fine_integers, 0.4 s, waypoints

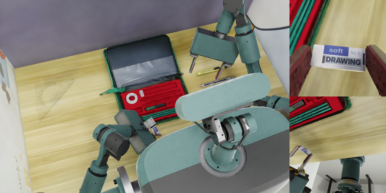R 376 -200 194, -32 38 -87, -53 -83 -18, 86. L 279 24 83, 11 -64 -76, -98 -19 2, 43. Camera -129 213 1196, 43 -16 -89, -35 -94 0
37576,-19995,19359,-26841,7151,6002,8600,27876,2410,8300,20030,-16374,7253,4321

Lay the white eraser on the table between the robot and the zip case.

37585,-19990,19368,-26834,7170,6001,8596,27018,243,3686,18995,-17211,7150,3184
